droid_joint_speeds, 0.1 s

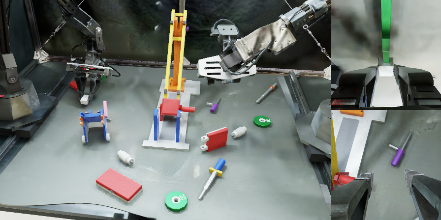R joints 15 -2 35 -51 66 117, 70 -131 143, 67 21 -71, 25 -97 -5, 34. L joints 50 9 41 -17 65 -26, 111 291 29, -52 5 -85, -8 -100 -1, 21. Camera -745 -87 587, 82 11 -56, 13 -99 0

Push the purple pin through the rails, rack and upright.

[-0.72, 0.49, -0.48, 0.78, 0.02, 0.01, 0.50, 0.00, 0.00, 0.00, 0.00, -0.01, 0.00, 1.00]
